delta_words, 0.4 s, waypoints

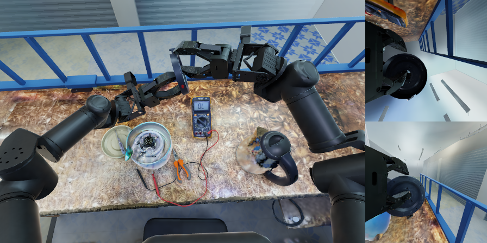R -21 397 423, -91 25 32, 26 97 -2, 61. L 6 490 430, 90 -29 32, -23 -95 -22, 71. Camera 747, 0 88 47, 100 0 0

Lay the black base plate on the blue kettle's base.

R right 0 tipaway 0 close 6 L left 45 down 6 near 8 tipaway 0 open 1
